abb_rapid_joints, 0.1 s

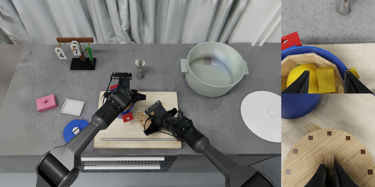R joints 35 90 -60 5 27 -7, 327 -48 61, 47 37 -80, 62 -78 1, 10. L joints -38 105 -96 20 58 -40, 410 63 130, 56 -4 -83, -8 -100 -1, 36. Camera 3 -2 870, 48 1 -87, 0 -100 -1
T_ROB_R: MoveAbsJ [35.2,89.6,-59.6,5.2,27.0,-6.9], vmax, fine, tool0;
T_ROB_R: g_MoveTo 9.7;
T_ROB_L: MoveAbsJ [-37.6,104.8,-96.1,19.8,58.5,-39.6], vmax, fine, tool0;
T_ROB_L: g_MoveTo 36.3;

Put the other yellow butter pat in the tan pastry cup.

T_ROB_R: g_MoveTo 5.0;
T_ROB_L: MoveAbsJ [-35.0,103.0,-96.7,17.7,60.8,-36.7], vmax, fine, tool0;
T_ROB_L: g_MoveTo 36.5;
